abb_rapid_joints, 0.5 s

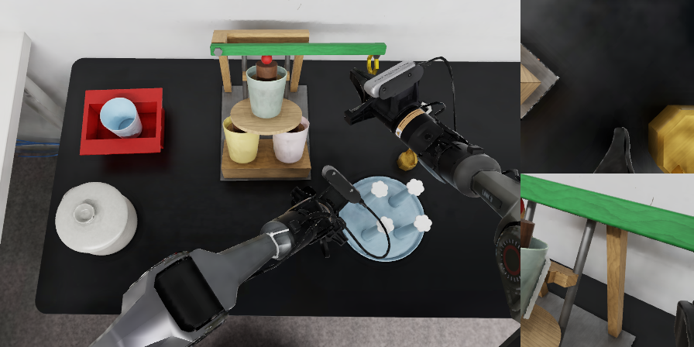R joints 0 119 -61 -45 -41 27, 519 -189 215, 82 47 -34, 50 -87 0, 0. L joints -56 146 -102 6 30 -14, 310 -142 16, 22 -25 -94, -75 -67 0, 61. Camera 149 -6 859, 28 -1 -96, -2 -100 0
T_ROB_R: MoveAbsJ [0.5,118.8,-61.4,-45.3,-41.2,27.1], vmax, fine, tool0;
T_ROB_R: g_MoveTo 0.0;
T_ROB_L: MoveAbsJ [-56.2,146.2,-102.0,6.5,29.8,-13.9], vmax, fine, tool0;
T_ROB_L: g_MoveTo 61.2;

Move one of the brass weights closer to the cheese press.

T_ROB_L: MoveAbsJ [-56.1,146.2,-102.3,6.4,29.7,-13.7], vmax, fine, tool0;
T_ROB_L: g_MoveTo 23.9;
